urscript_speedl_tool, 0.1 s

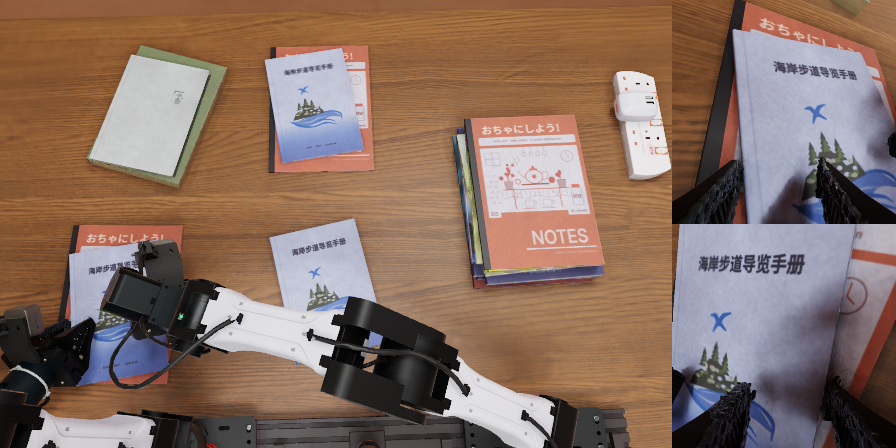R -285 869 163, -51 83 22, 84 43 32, 40. L -399 872 130, 24 57 79, 93 -37 -1, 41. Camera 897, 0 95 32, 100 0 0

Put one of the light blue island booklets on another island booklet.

speedl(in_tool([0.017, 0.011, -0.040, -0.10, 0.00, 0.00]), a=5) # right
rq_move(140) # right
speedl(in_tool([0.053, 0.024, -0.042, 0.00, 0.00, 0.00]), a=5) # left
rq_move(138) # left
